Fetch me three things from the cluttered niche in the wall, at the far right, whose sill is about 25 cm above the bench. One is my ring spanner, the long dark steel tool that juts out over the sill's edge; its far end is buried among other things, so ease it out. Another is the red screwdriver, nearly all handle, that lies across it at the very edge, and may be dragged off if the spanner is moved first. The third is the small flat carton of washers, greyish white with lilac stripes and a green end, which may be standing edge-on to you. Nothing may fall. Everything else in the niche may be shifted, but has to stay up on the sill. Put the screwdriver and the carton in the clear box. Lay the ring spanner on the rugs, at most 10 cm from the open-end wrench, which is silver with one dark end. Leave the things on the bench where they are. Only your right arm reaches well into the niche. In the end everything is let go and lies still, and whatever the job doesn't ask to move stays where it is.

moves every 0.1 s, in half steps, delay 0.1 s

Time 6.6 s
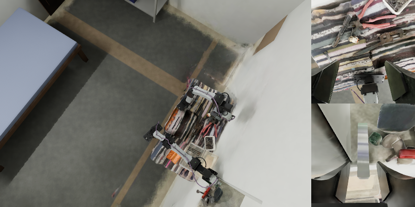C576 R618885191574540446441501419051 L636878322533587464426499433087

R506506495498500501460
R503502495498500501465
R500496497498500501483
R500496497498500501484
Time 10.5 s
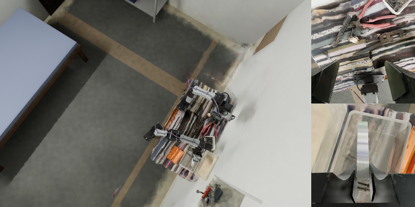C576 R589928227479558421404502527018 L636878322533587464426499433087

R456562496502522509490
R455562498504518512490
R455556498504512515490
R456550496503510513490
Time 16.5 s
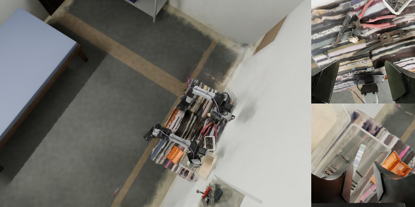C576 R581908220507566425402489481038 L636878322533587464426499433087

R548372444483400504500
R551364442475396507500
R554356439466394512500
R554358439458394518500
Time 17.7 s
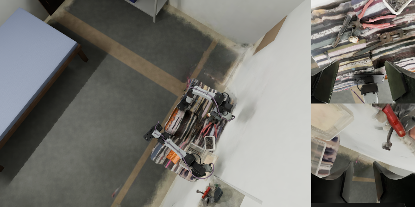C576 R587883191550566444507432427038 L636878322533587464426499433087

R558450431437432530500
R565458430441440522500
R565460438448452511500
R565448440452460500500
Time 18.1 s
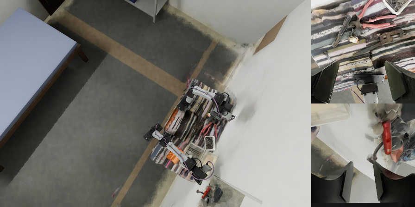C576 R592888182552567447541426446038 L636878322533587464426499433087

R557434452457470491500
R551422462462476484500
R543418471467482481500
R538420477471486480500
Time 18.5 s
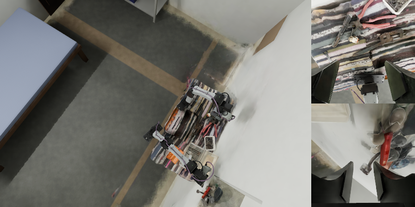C576 R595889178553566447550425456038 L636878322533587464426499433087

R535424480475490479500
R532428482478492479500
R532430482480492478500
R530432484480492478500
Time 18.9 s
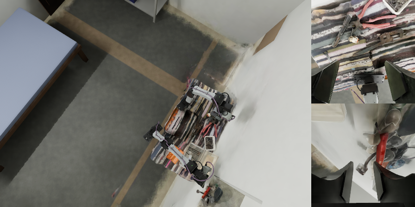C576 R595888177554565447550424459038 L636878322533587464426499433087

R530432484480492478500
R530432484480492478500
R530434484481492479500
R529434485481492479500
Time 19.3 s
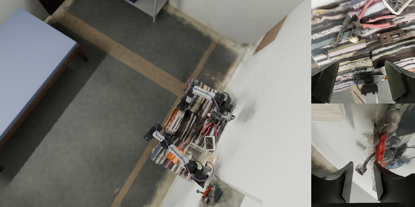C576 R596888177555564447550424459038 L636878322533587464426499433087

R529434485481492479500
R529434485481492479500
R529434485481492479500
R529434485481492479500
R526438484482494481500
R522448485485496484500
R515464490488498489500
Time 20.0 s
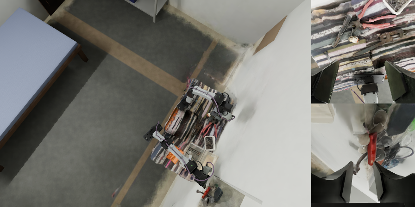C576 R598883176559560446547420463038 L636878322533587464426499433087

R511478491491500492500
R509482493492500493500
R509484493492500493500
R509486493492500493500
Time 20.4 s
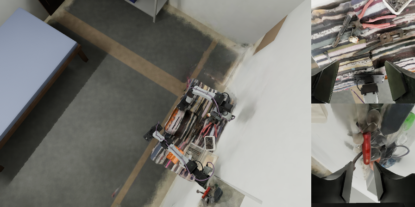C576 R598881176560558445546418465038 L636878322533587464426499433087

R508486494493500495500
R508488494493500495500
R506490495496500495500
R506490495496500495500
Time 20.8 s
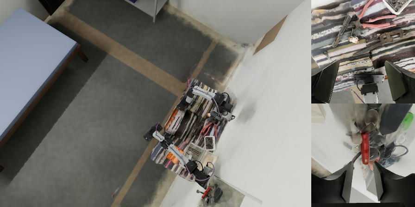C576 R599881176561557445546418466038 L636878322533587464426499433087

R508490494495500494500
R508492491495500494500
R513496487495498494500
R516502482495498494500
R518508475496498495500
R522508473495496494500
R523502471493496495500
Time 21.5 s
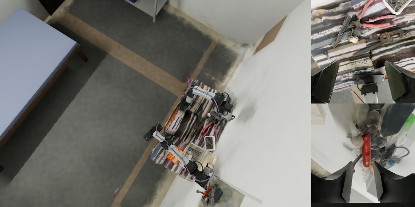C576 R600884173561557446546418466038 L636878322533587464426499433087

R520498474492496493500
R524492476491496492500
R521496478494496492500
R522494480493498491500
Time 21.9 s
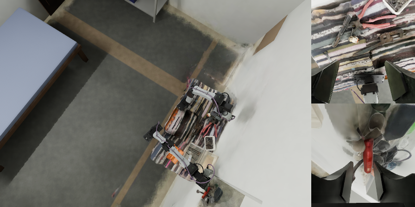C576 R602886171562557446547418466038 L636878322533587464426499433087

R522492480491498492500
R522492483491498492500
R522492483491498492500
R522494483491500492500
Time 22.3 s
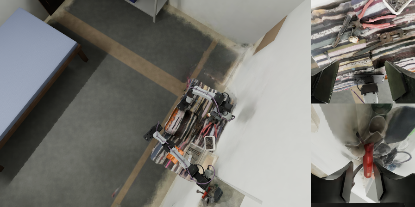C576 R603888169563556446546417467038 L636878322533587464426499433087

R522492483491500492500
R520494484494500492500
R520494484494500492500
R518492488494500492500
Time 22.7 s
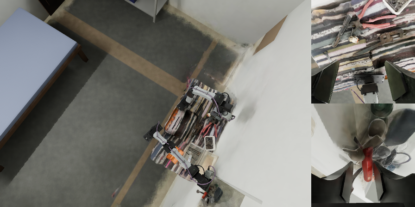C576 R605889167564555446546417469038 L636878322533587464426499433087

R515490490494500492500
R512488493495500494500
R512488493495500494500
R512488493495500494500
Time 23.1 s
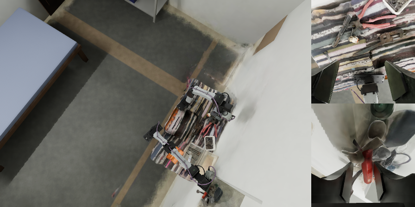C576 R606889167564554446545416469038 L636878322533587464426499433087

R511490494495500494500
R509490495495500494500
R509490495495500494500
R509490495495500494500
R509492495496500495500
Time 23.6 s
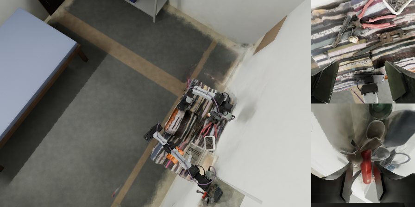C576 R606889166564554445545416469038 L636878322533587464426499433087

R510492497496500495500
R508492497496500495500
R509492495496500495500
R510492497496500495500
R508492497496500495500
R508492497496500495500
R510492497496500495500
R510492497496500495500
R508492497496500495500
R508492497496500495500
R510492497496500495500
R510492497496500495500
R509492495496500495500
R509492495496500495500
R508492497496500495500
R508492497496500495500
R509492495496500495500
R509492495496500495462
R508492497496500495462
R513492494495500494474
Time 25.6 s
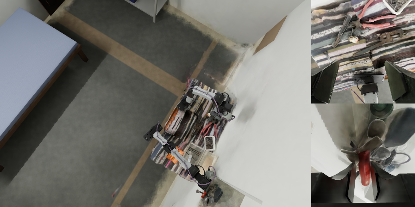C576 R606887166564553445545416471021 L636878322533587464426499433087

R512506496499500496480
R512506496499500496480
R510504497499500496480
R510502497
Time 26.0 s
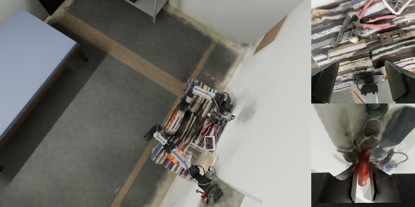C576 R606888166564553445545416471021 L636878322533587464426499433087

R510502497
R510502497
R510502497
R510502497
R509502498
R507502499
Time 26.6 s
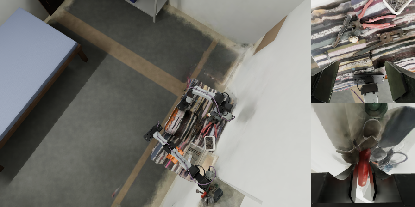C576 R606888166565553445544415471021 L636878322533587464426499433087

R507504499
R507504499
R507504499
R507504499
R507504499
R506504501
R506504501
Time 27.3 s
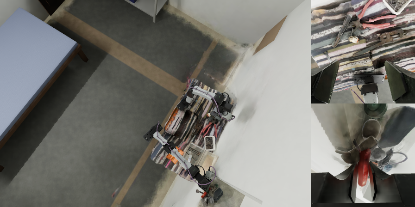C576 R606888166565552445544415471021 L636878322533587464426499433087

R506502501
R506502501
R506502501
R506502501
R506502501
R506502501
R504502502
R504502502
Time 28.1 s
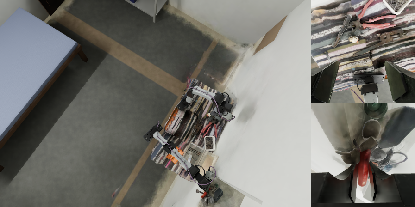C576 R607888166565552445544415471021 L636878322533587464426499433087

R504502502
R504500502
R504500502
R504494502
R502488503499500496490
R501472504494500492490
R498456507491500489490
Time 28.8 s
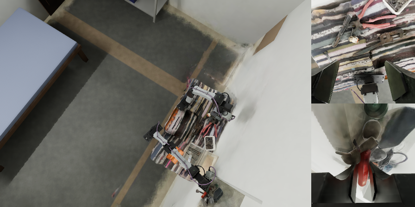C576 R607888165565552444544415472021 L636878322533587464426499433087

R493432511486500486490
R487410518485500484490
R477386529482500481490
R467364536481500479490
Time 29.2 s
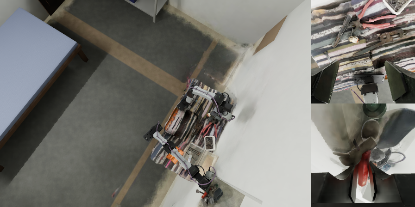C576 R607888165566549443542413474021 L636878322533587464426499433087

R451360557482500481490
R438366573486500486490
R424394594495500494490
R421416604502500499490
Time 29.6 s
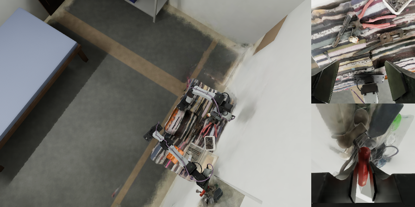C576 R601878172567546442540411476021 L636878322533587464426499433087

R432464623512498508490
R442508639522496518490
R469554650530490528490
R487582651535488534490
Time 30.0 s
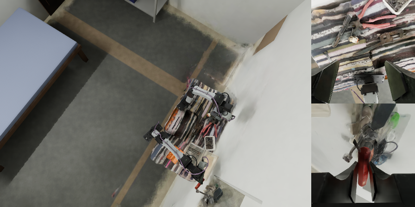C576 R592876191567554449546416471021 L636878322533587464426499433087

R492598647537490537490
R488602642537492540490
R484598641537494540490
R482594635534494539490
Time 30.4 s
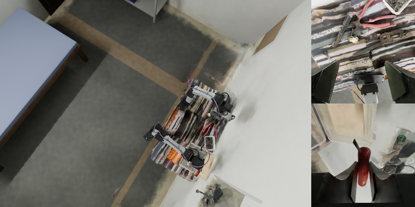C576 R596892210561572466561430462021 L636878322533587464426499433087

R482600619532496541490
R484614605531496542490
R490630574528500542490
R493642552525500541490
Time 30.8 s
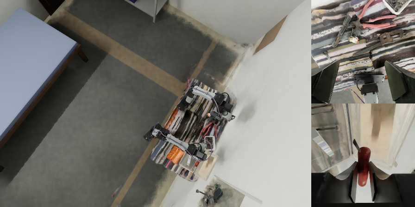C576 R599908229549585483574448457021 L636878322533587464426499433087

R494636531520502538490
R495624522513502533490
R494608518509502524490
R496600514505500516490
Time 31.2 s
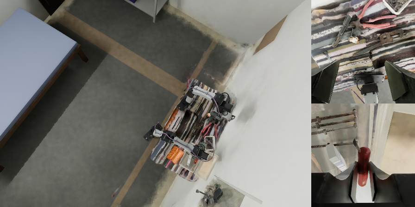C576 R600927231537592490580463453021 L636878322533587464426499433087

R496588508502500512490
R499580506499500506490
R499566506
R498558507
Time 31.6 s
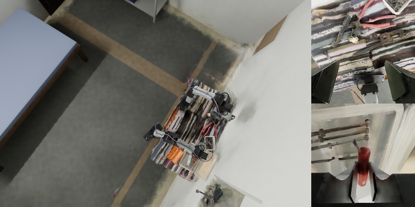C576 R600941231533594492582468452021 L636878322533587464426499433087

R498542507
R496534508
R493526508
R490522510501500507490
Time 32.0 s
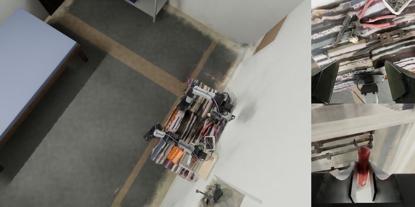C576 R601946231534594491581466453021 L636878322533587464426499433087

R489518512501500507490
R484516512500500510490
R484514512500500510490
R483516514500500510490
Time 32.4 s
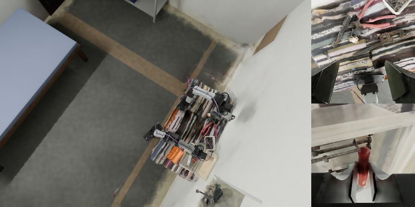C576 R602947230535593491581465453021 L636878322533587464426499433087

R483514514500500510490
R483514514500500510490
R483514514502500512490
R483514514500500510490
R483514514500500510490
R483512514500500510490
R483512514500500510490
R483514514500500510490
R483512514500500510490
R483514514502500512490
R481514515502500512490
R483514514502500512490
R483512514500500510490
R483512514500500510490
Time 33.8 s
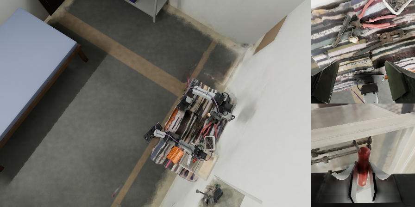C576 R602947230535593491581465453021 L636878322533587464426499433087

R483510514500500510490
R483510514500500510490
R483510514500500510490
R483510514500500510490
R483510514500500510490
R483512514502500509490
R483510511502502509490
R484506505501502507490
R487502503501502507490
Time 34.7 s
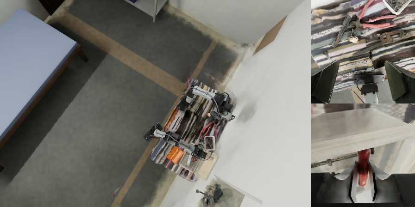C576 R601948232534594492581466453021 L636878322533587464426499433087

R487502503501502507490
R487502503499502506515
R488502502501502504515
R488502502501500504513
R488502502
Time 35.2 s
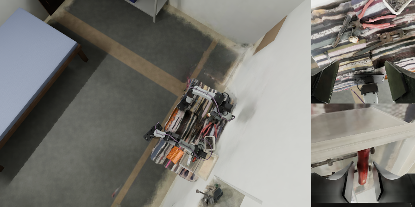C576 R601948232534594492581466453034 L636878322533587464426499433087

R488502502
R488502502
R488502502
R490502503
R491502502
R491502502
R493500501
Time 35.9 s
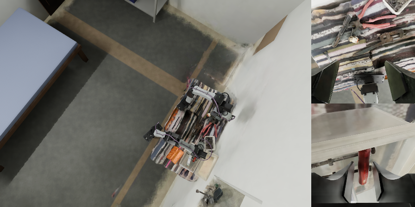C576 R601949232534594492582467453034 L636878322533587464426499433087

R491492502
R491484502
R491460502497500500500
R491436502495500497500
R493398501493500491500
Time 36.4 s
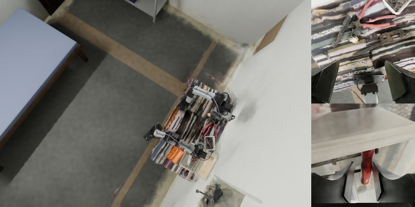C576 R599949233531595493582469452034 L636878322533587464426499433087

R493362501492500486500
R493332495493506478500
R494318487494510474500
R481330469505524465500
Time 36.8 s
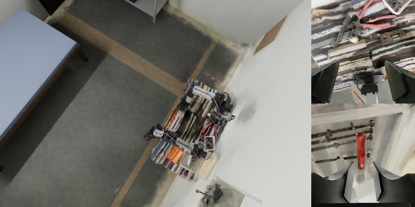C576 R598933233536593490580464452034 L636878322533587464426499433087

R469346455517536461500
R455370436531552452500
R458380431539558446500
R466386435542560441500
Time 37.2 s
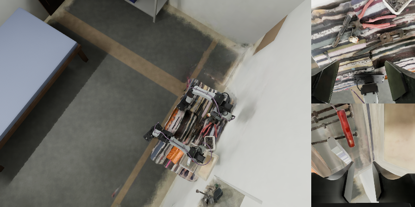C576 R592919224546588489564458435034 L636878322533587464426499433087

R476382437542558434500
R483374437541558429500
R486366432538560426500
R488362430535560426500
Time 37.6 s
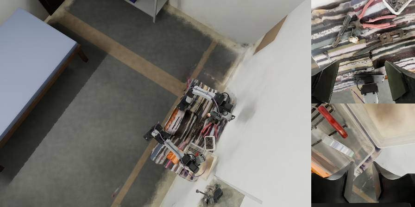C576 R584911213560579489528466410034 L636878322533587464426499433087

R491358428533560425500
R491356425533558425500
R492354422530558425500
R498360414528556426500
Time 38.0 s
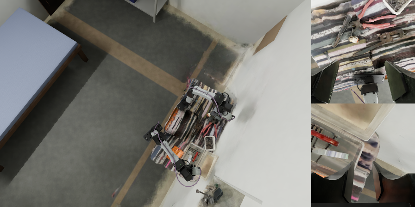C576 R578903201573566480486485402034 L636878322533587464426499433087

R503368411530554428500
R520388407529546434500
R534414401528538439500
R541448411527528450500
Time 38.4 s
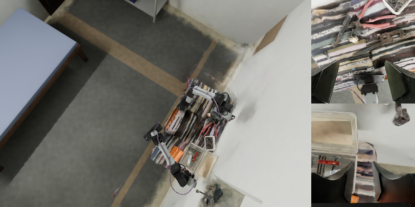C576 R577892188580550466456510411034 L636878322533587464426499433087

R537468424523520459500
R528460445514514466500
R521446455502508470500
R514436466493504475500
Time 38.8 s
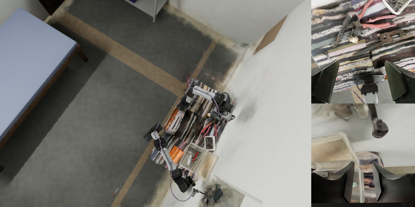C576 R582896179581546464447531421034 L636878322533587464426499433087

R510438474489500480500
R505446478488498484500
R504450479486498486500
R502454480487498487500
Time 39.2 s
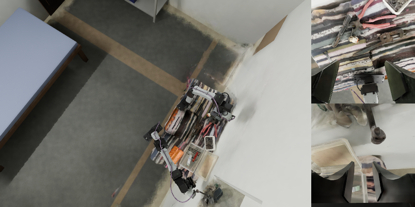C576 R583893178582543463447534423034 L636878322533587464426499433087

R502456480487498487500
R502456480486498488500
R502456480486498488500
R502456480486498488500
R501458482486498488500
R501458482486498488500
R501458482487498490500
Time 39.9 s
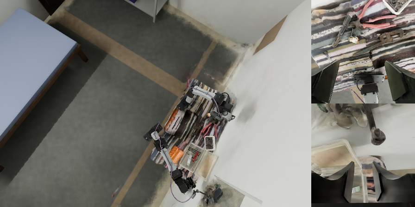C576 R583893178582542462447535423034 L636878322533587464426499433087

R502460483487498490500
R502460483488498489500
R502460483488498489500
R502460483487498490500
R502460483487496490500
R502460483487496490500
R502460483487496490500
R502460483487498490500
R502460483487498490500
R500462484488498492500
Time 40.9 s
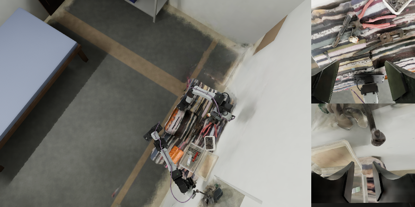C576 R583892177583541462447535422034 L636878322533587464426499433087

R502464486488498492500
R502466486488498492500
R500470487491498492500
R500470487491498492500
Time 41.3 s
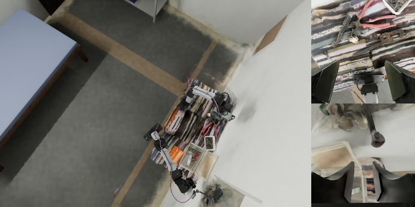C576 R583891177583541462447534422034 L636878322533587464426499433087

R502472486491498492530
R505472483491498492530
R508476475491498492518
R512478470491498492500
